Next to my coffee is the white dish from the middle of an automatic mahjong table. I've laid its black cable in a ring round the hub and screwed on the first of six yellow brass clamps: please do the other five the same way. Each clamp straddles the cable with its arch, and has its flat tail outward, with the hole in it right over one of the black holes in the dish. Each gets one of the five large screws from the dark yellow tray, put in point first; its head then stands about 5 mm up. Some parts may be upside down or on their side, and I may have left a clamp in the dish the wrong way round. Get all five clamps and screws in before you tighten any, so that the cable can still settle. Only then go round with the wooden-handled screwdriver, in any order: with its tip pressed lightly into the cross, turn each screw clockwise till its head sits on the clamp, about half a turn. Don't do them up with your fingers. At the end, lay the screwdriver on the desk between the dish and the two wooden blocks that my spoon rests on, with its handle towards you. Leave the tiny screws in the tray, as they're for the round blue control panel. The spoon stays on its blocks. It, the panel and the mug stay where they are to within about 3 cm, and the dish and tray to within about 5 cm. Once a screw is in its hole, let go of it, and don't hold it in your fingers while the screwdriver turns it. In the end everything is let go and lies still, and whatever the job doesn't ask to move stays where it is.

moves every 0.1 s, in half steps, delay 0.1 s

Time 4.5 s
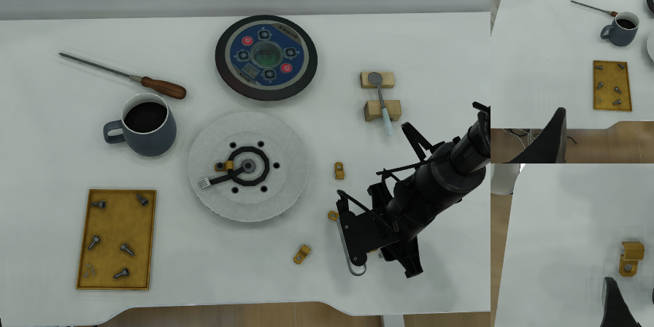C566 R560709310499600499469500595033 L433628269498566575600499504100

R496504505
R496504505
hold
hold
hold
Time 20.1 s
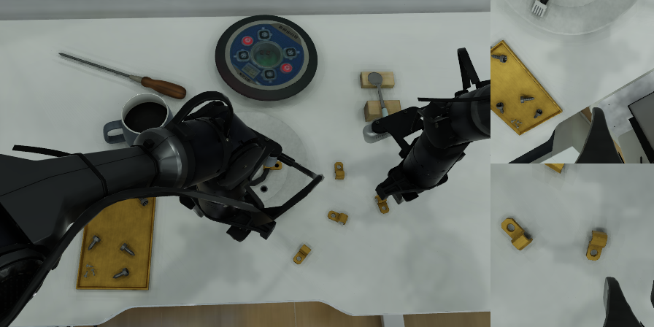C566 R572701328501600498590500543030 L500676307497600497582501442050

R531500494503520502500 L554542497500508500492
R528500494504520501500 L560544499501508498492
R528500494504522501500 L571554498501510498500
R521500493504518501500 L554542497501508498500
R514500496502510501500 L555542495501506498493
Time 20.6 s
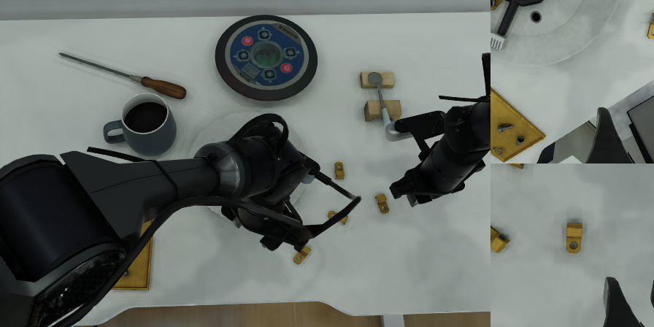C566 R577701327501600499595500531030 L510685307496600497578501438042

R507498498 L559546496502506497493
R504498498 L569552496504508495500
L555542495504506498500
L547544496504504498500
L540546498502504497500
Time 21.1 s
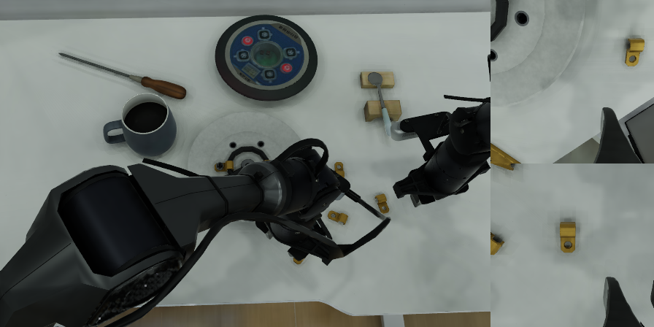C566 R578701327501600499596500529030 L521695306497600498575501434036

L538548497
L532540498
L522534497
L514528498
L510526497
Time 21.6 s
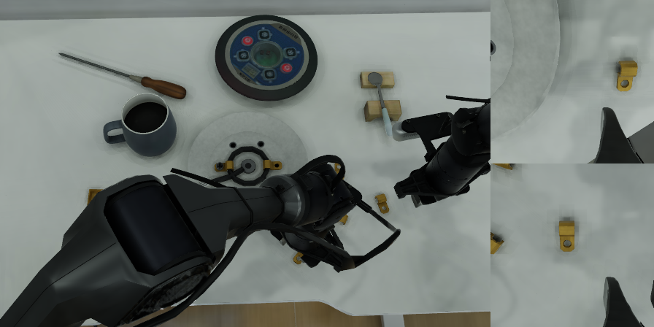C566 R579701327500600499596500529030 L526703306498600499574501433036

L507522498
L507520498
L508518499
L508518499
L508518499
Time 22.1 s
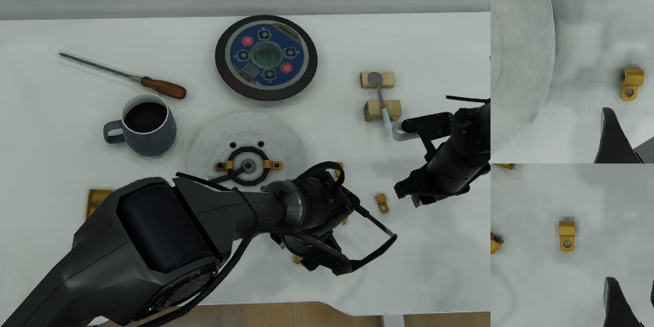C566 R579701327500600499596500529030 L526708306498600499574501433036

L506512499
L506506499
L506502499
L506502499
L506500499
L506500499
L504500498
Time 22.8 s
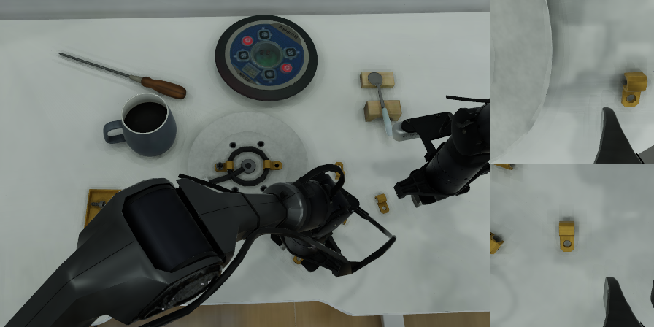C566 R579701327500600499596500529030 L526709306498600499574500433036

L504500498
hold
hold
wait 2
L501510498501498498500
L502520497501496498500
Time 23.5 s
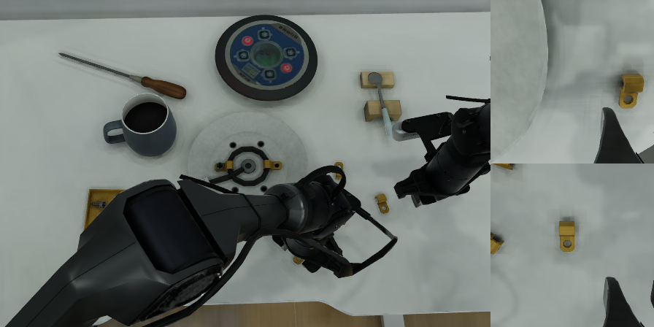C566 R579701327500600499596500529030 L527709306499600499575500433036

L502524494500494500500
L499524494499494502500
L499520494499494502500
L501516498
L503514500
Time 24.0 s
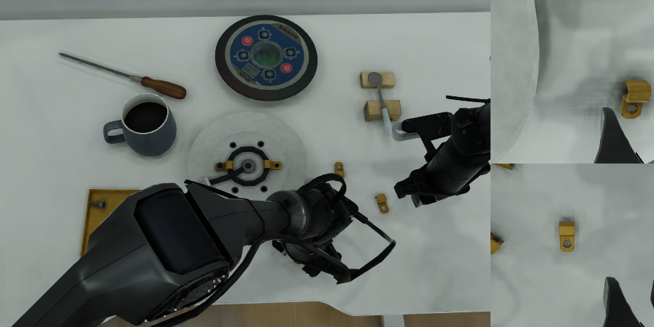C566 R579701327500600499596500529030 L527714305499600499577501436036

L502514501
L502514501
L502508501
hold
L498504499
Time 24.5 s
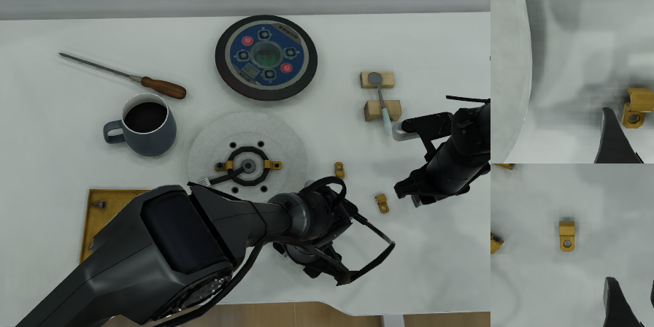C566 R579701327500600499596500529030 L528716305499600499577500436036

L498504499
L498504499
L498504499
L498504499
hold
L498504499
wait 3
L498502499
L498500499
L498500499500500500472
L498500499500500500472
L498500499500500500485
L497500498499500502494
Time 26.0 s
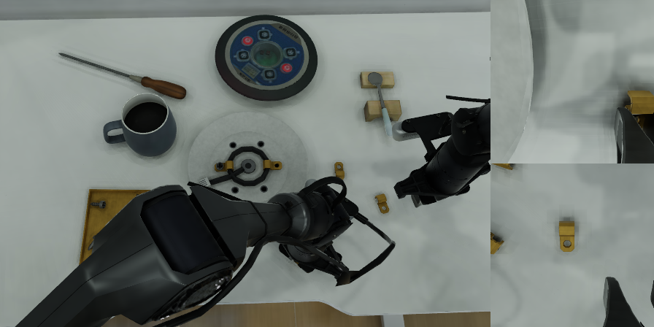C566 R579701327500600499596500529030 L528716305499600500577501436015

L497500498499500502494
L497500498499500502493
L497456498
L497410498
L492400507499512502490
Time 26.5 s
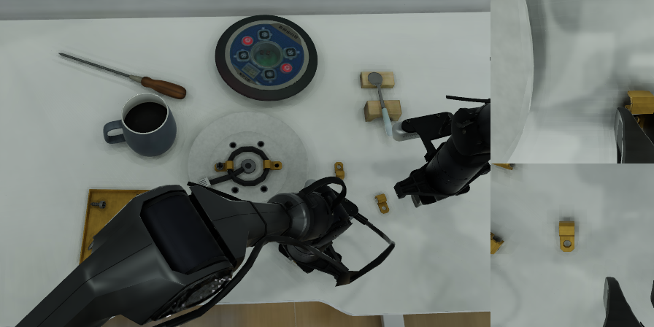C566 R579701327500600499596500529030 L527713305498600500577501436015

L491402521500522500490
L484434533500534500490
L474460543498540503490
L470474548496544502490
L472474552497546500490
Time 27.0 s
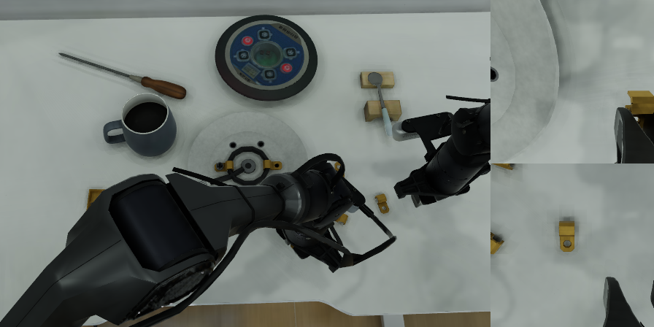C566 R579701327500600499596500529030 L525703310497600499560501420015

L475478551497548500490
L476478550497548500490
L476480547497548500490
L474482546497546500490
L473484547497546500490
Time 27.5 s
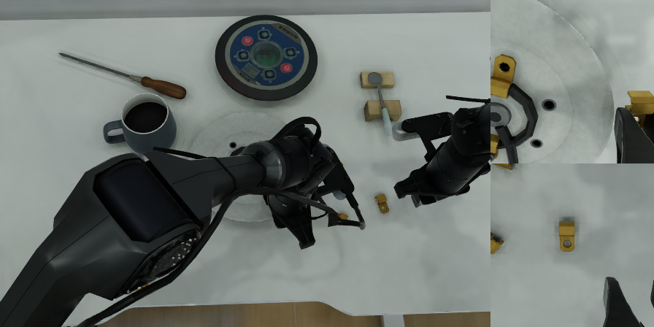C566 R579701327500600499596500529030 L520702319497600499530500405015

L473482547497546500490
L473482547497548500490
L473482547496548499490
L473482547497546498490
L473482547498546499490
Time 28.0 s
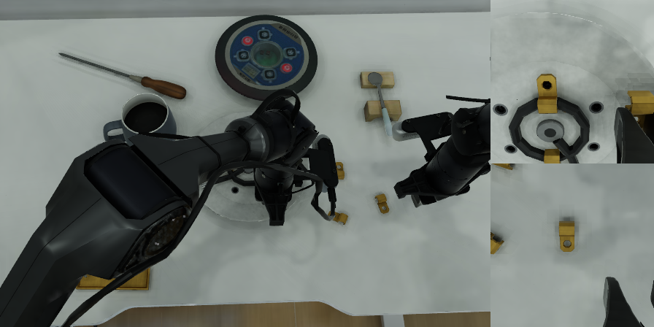C566 R579701327500600499596500529030 L515702328497600498497498400015

L473482547498546499490
L471482546498548499490
L471482546498548499490
L472482544498548499490
L472482544498546499490
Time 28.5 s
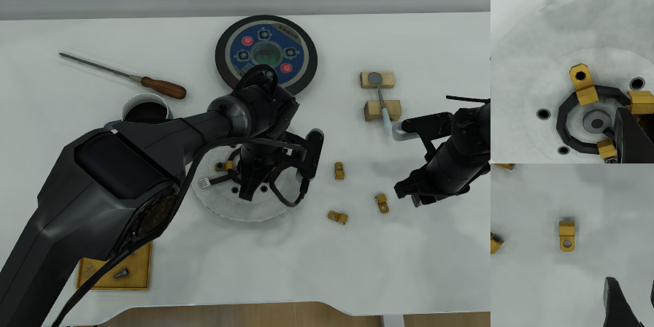C566 R579701327500600499596500529030 L510702337497600499464498407015

L472482544498546499490
L471482543500546497490
L471482543500548497490
L471480543500548497490
L472480544501548498490
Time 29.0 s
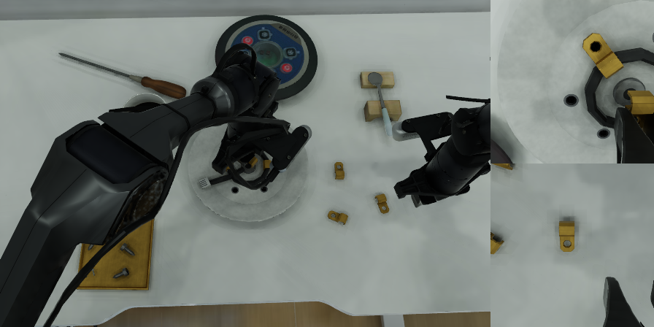C566 R579701327500600499596500529030 L505702346498600500435499424015

L473482540501544498490
L477484535500538500490
L479484529500532500490
L485490519498520499490
L488494511498512499490
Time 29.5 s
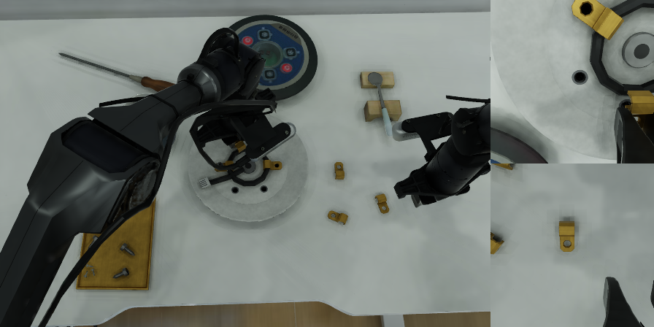C566 R579701327500600499596500529030 L501703352499600502417500444015

L492498507498506499490
L495498506
L497498508
L498496509
L500490510
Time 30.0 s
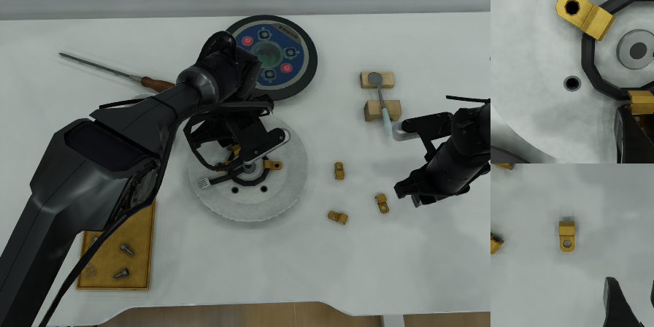C566 R579701327500600499596500529030 L500706351498600500415499447015

L497488510
L495488509
L495488509
L495488509
L495488509
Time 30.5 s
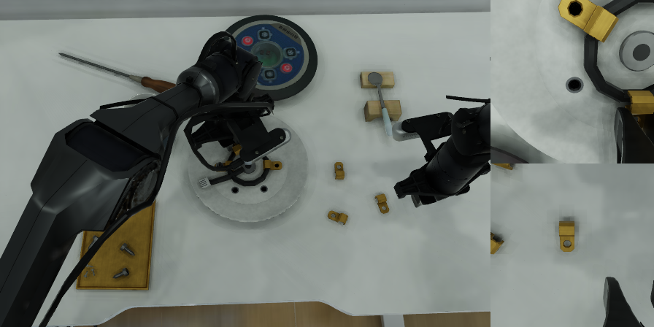C566 R579701327500600499596500529030 L501706352499600501415499447015

L495488506
L499490504
L499490504
L499490504
L500492503
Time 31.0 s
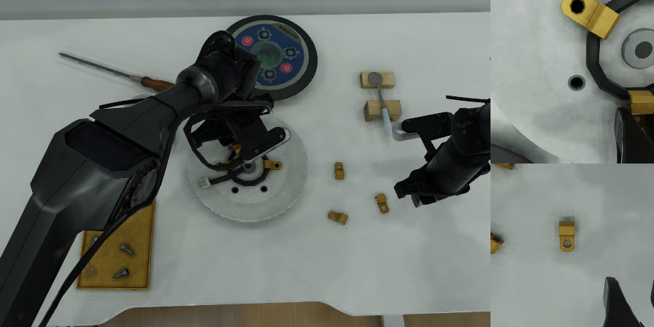C566 R579701327500600499596500529030 L501706352499600501415500447015

L500492503
L499494502
L500496500
hold
hold
L502500497
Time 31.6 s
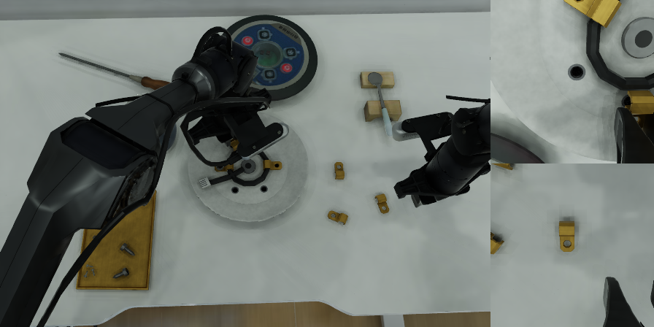C566 R579701327500600499596500529030 L500705353500600501416500446015

hold
L502500497
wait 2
L505500494
L509498492
L512498489
L510500487
L506502489
L502504494
L500504497
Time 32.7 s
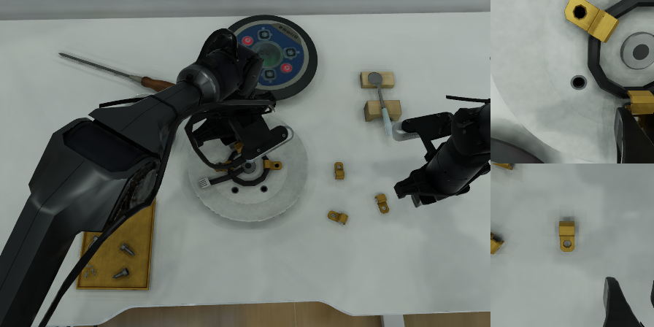C566 R579701327500600499596500529030 L502704352500600501415500447015

hold
hold
hold
hold
hold
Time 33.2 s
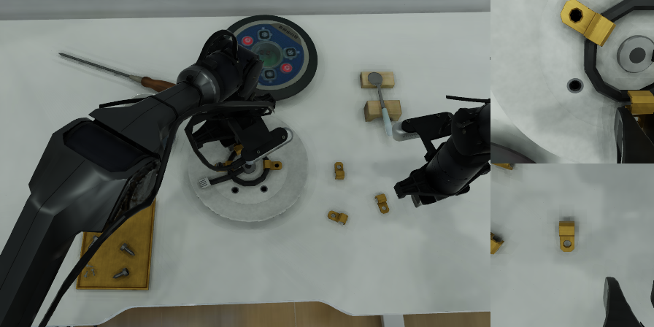C566 R579701327500600499596500529030 L501705351499600500416499446015

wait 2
L498500503
L495502506
L495504506
L498504506
L497508508
L496512505
L496516505
L495520503
L495522503
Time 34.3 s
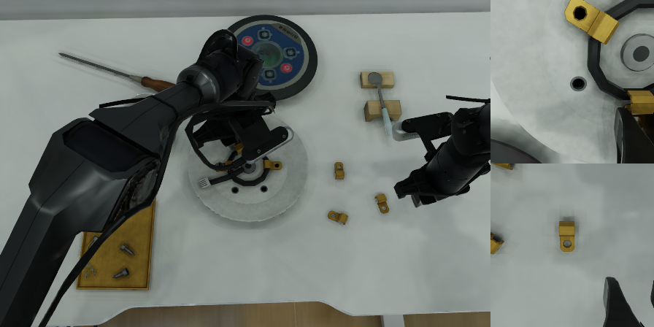C566 R579701327500600499596500529030 L502705351500600501416500446015

L493522502
L493518502
L493514502
L493514502
L493514502
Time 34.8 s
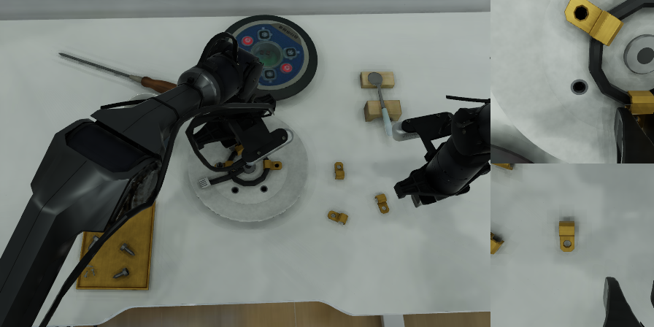C566 R579701327500600499596500529030 L502706351500600501416501446015

L493514502
L494512501
L496510499
L496508499
L496508499
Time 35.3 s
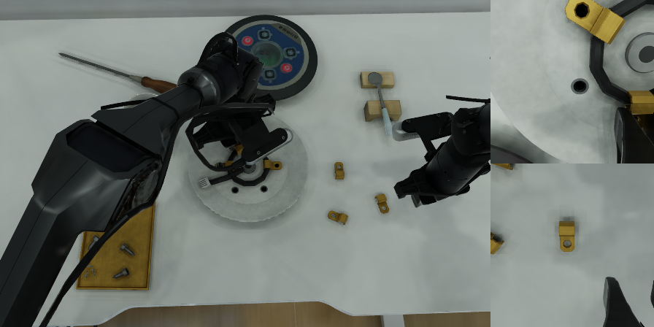C566 R579701327500600499596500529030 L502706352500600501415500447015

L497502498
L498492499
L498488499
L498482499
L498484499
L498484499
L498488499
L498492499
L500496500
L498498499
L500502497
L500504497
L500504497
L498504496
L498504496
L497504498
L498504496
L500504497
L500504497
L498504496
L497502498
L498498499
L500492497
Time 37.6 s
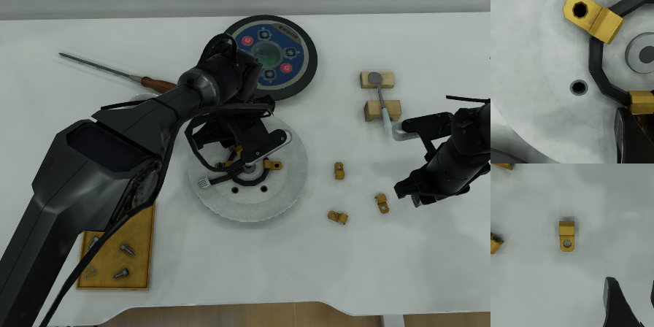C566 R579701327500600499596500529030 L501707352500600501415500447015

L500486497
L500482497
L498484496
L498484499
L498488499
L498492499
L498494499
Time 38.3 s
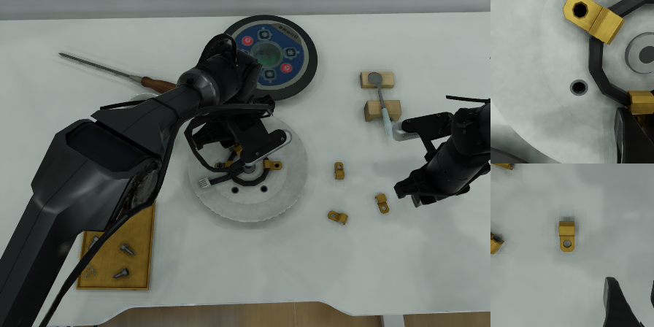C566 R579701327500600499596500529030 L501707352500600502415501447015

L498498499
L498500499
L500504497
L498504496
L498502496
L498502496
L498502496
L498502496
L498502496
L498502496
L498502496
L498502496
L497502498
hold
hold
L500496497
L500492497
L500486497
L500482500
L498482499
L497484500
L497488500
L498490499
L498494499
L498498499
L498500499
L498504499
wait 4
L500496500
L500490500
L500486500
L498482499
L498482499
L498482499
L497486498
L497490498
L498494499
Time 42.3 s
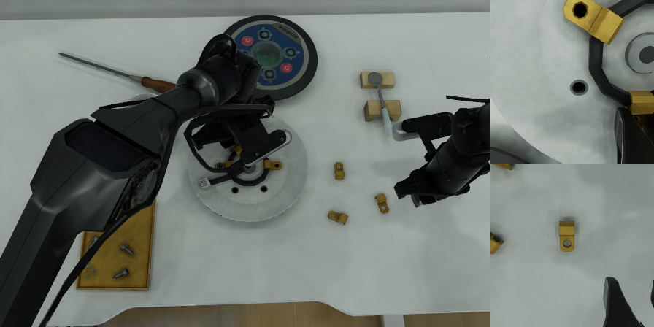C566 R579701327500600499596500528030 L501707352500600502415501447015

L498496499
L498500499
L498502499
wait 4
R474506500
R454512500
R443516501
R452516503
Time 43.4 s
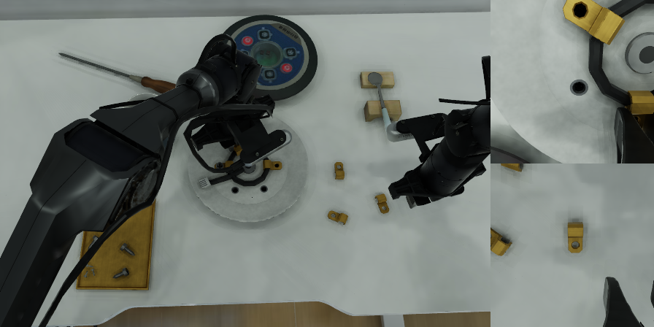C566 R574702326501600499596500528030 L501707352500600502415501447015

R461516507
R465516508
R470518509
R474516507503500500500
R479512507
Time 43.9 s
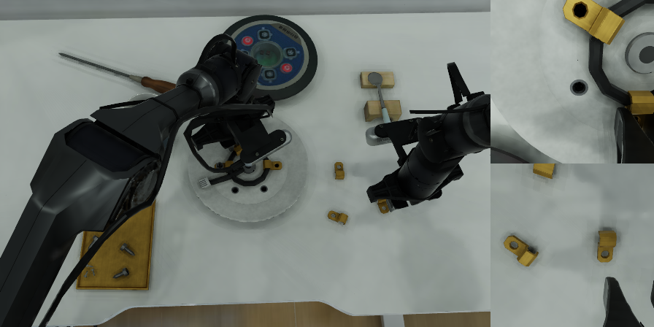C566 R568704326501600499596500527030 L501707352500600502415501447015

R487514507
R491518508
R494522508
R494522508
R494516508
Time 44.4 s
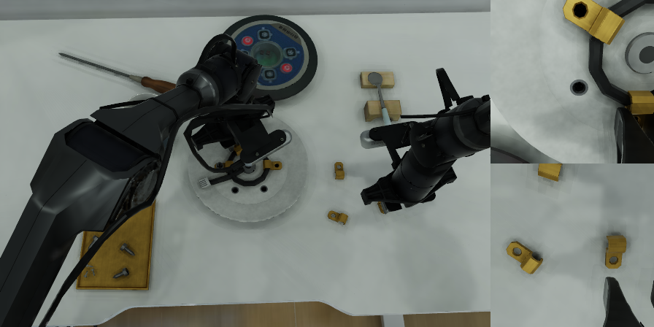C566 R567707326501600499596499526030 L501707352500600502415501447015

R493510509
R493506509
R492506507
R492506507
R493506505
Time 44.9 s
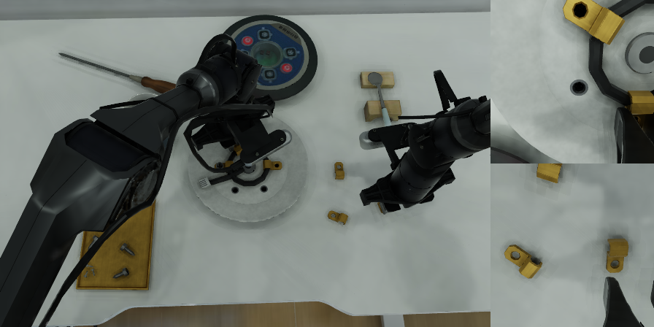C566 R567708326501600500596499526030 L501707352500600502415501447015

R496504505
R498502503
hold
hold
hold
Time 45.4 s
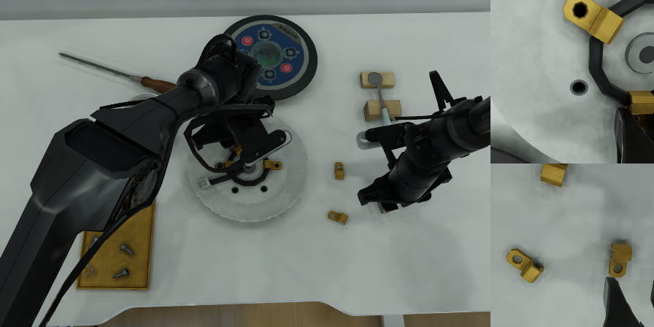C566 R566708327501600500596499527030 L501707352500600502415501447015

hold
R498510499
R497516500
R498516499499498502500
R497514500
R496514499
R496516499
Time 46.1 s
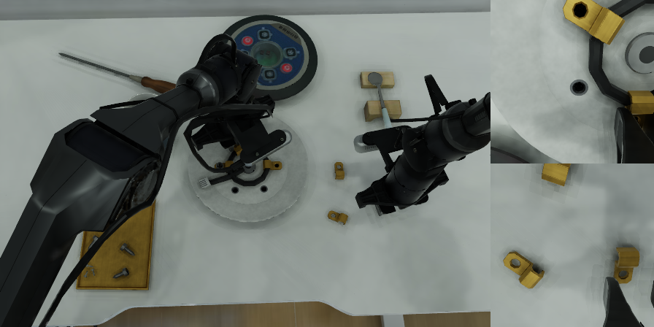C566 R566711326501600500596500528030 L501707352500600502415501447015

R498512499
R498512499
R500510500
R500508500
hold
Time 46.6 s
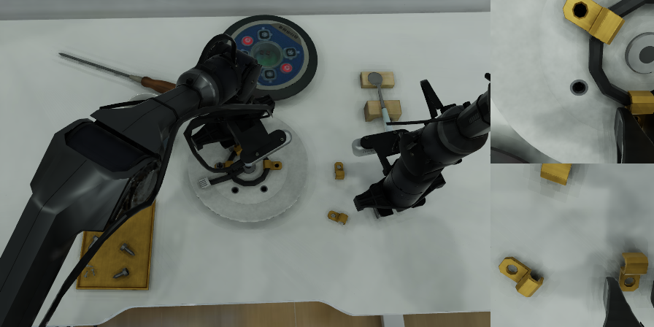C566 R566714326500600500596500529030 L501707352500600502415501447015

hold
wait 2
R497500500
R496500502
R496502502
R497502500
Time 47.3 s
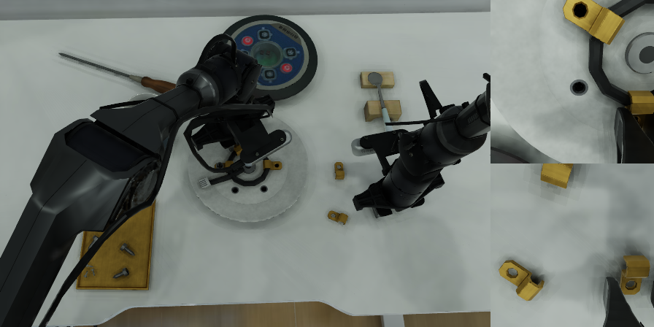C566 R566714327500600500596500528030 L501707352500600502415501447015

R498504499
R500506497
R500504497
hold
hold
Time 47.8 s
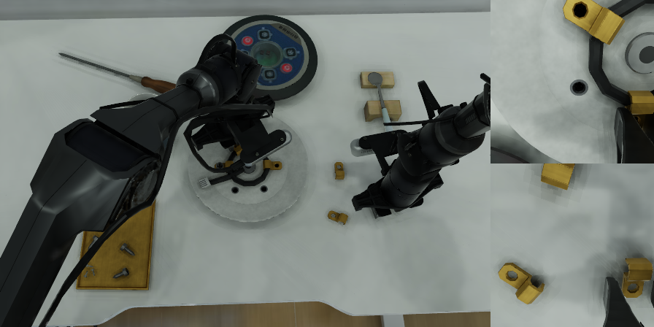C566 R565715327500600500596500528030 L501707352500600502415501447015

hold
L500496500
R498498499 L500490500
R498498499500498500478 L498492499500500500514
R498500499500498500478 L498492499500500500512
R498500499500498500489 L500492500500500500508
R500500500500500500494 L506488505
R500500500500500500494 L506488505
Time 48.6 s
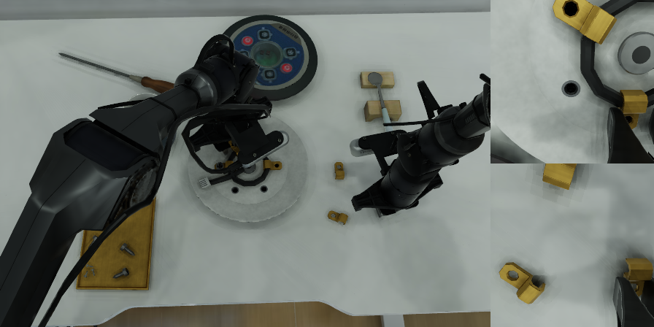C566 R565715327500600500596500529015 L500708351499600501416500446026

R501500498500500500494 L506488505
L506484505
L503480505
L503472505
L503464505
L493456499503488500500
L483450492503476500500
L468456485502464501500
L461468482502456504500
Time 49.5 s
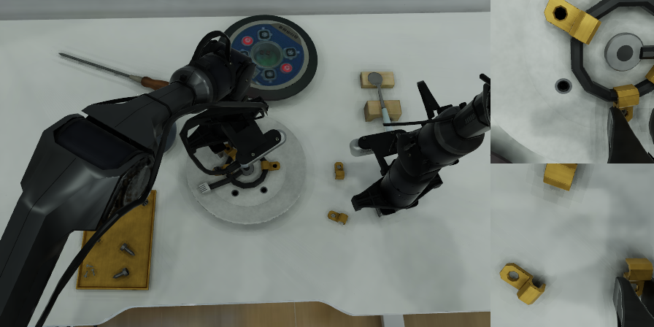C566 R565715327500600500596500529015 L497704347497600497421495438026

L457478484503452505500
L460480489508450503500
L462480493509450502500
L464480494510450500500
L465480493512450502500
